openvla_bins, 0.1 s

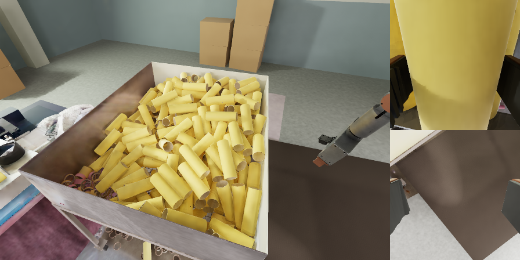R 457 91 653, 1 54 84, 78 -53 33, 72. L -837 183 639, 1 75 66, 92 25 -31, 61. Base. Camera 626, -1 -75 -66

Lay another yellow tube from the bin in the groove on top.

128 128 128 128 128 128 254 128 128 128 128 128 128 224 128 128 128
